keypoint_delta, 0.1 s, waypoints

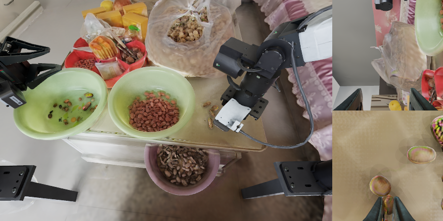R 204 421 244, 1 100 0, -77 1 63, 12. L -261 253 290, 97 0 25, 0 100 -1, 47. Camera 437, 1 85 53, 100 -1 0

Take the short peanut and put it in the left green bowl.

R500480501496500501504500495 L501499500499506501499497502
